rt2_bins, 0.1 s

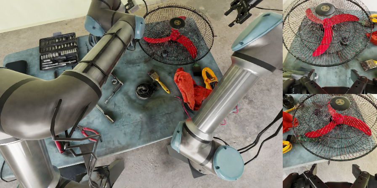R 673 -657 176, 8 40 -91, 97 -22 -1, 87. L 712 -107 173, 4 -42 -91, -100 -10 0, 88. Camera 148 4 757, 33 -8 -94, -25 -97 0

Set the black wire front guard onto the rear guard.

0 128 128 128 128 128 128 1 128 128 128 128 128 128 0
